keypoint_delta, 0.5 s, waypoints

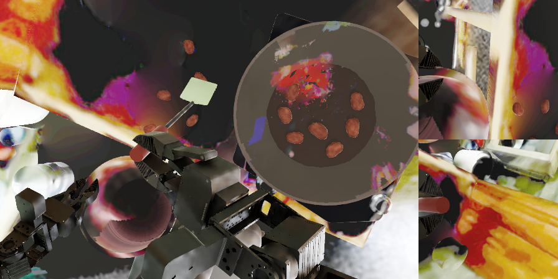R -162 434 -27, -80 41 43, 28 -38 88, 17. L -429 768 -140, 28 82 50, 93 -9 -37, 10. Camera 801, -16 99 -3, 99 16 0

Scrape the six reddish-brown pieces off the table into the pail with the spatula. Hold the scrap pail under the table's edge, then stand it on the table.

R496552549499498493492523465 L576553495482513488500511479
